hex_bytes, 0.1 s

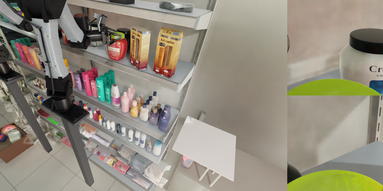R -126 213 820, 93 -5 36, 36 0 -93, 85. L -472 211 1022, 87 -4 50, 50 -2 -87, 84. Camera 600, 5 60 80, 100 -8 0

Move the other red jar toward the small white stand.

8527F58067FD8008194D88557FB80D7FD81F81A4C2
